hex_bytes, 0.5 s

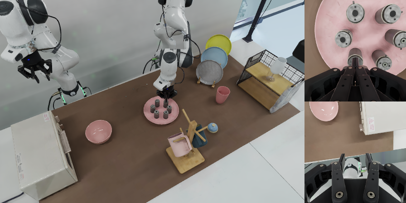R -508 690 691, 0 100 0, -94 0 -34, 44. L 87 1026 840, 0 100 0, -100 0 4, 0. Camera 1100, 0 78 63, 100 0 0

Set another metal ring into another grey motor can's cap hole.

8008008008008008007F58038007E8800800800FFF
